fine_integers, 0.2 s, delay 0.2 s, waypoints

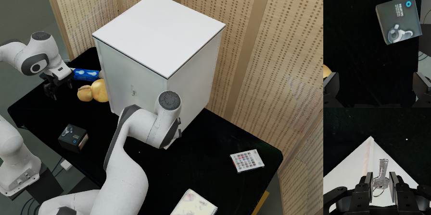R 443 -263 341, 21 25 -95, -77 64 0, 20. L 320 247 300, -2 0 -100, -100 -2 2, 85. Camera -79 -693 1353, 47 39 -79, 64 -77 0
44318,-26304,34083,-11953,25708,2059,1988,32000,24683,29970,22302,-21911,-275,8498

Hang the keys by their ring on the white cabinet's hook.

43830,-20750,39532,-4445,27357,3002,7,31997,24683,29967,22301,-21910,-276,8500
